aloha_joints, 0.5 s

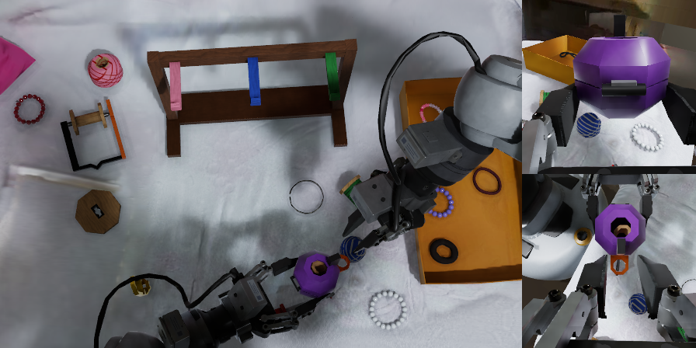R joints 39 52 -97 88 49 4 -65, 381 -75 257, -39 45 -81, 85 51 -13, 27. L joints 84 -70 -14 -101 -12 -10 40, 341 -27 169, 51 -85 -12, -85 -52 12, 64. Camera 146 40 1229, 32 2 -95, 7 -100 0
[1.473, -1.228, -0.246, -1.763, -0.214, -0.166, 0.699, 0.65, 0.685, 0.910, -1.687, 1.527, 0.862, 0.075, -1.136, 0.27]

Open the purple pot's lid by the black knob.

[1.473, -1.228, -0.246, -1.763, -0.214, -0.166, 0.699, 0.24, 0.669, 0.936, -1.693, 1.537, 0.836, 0.051, -1.098, 0.26]
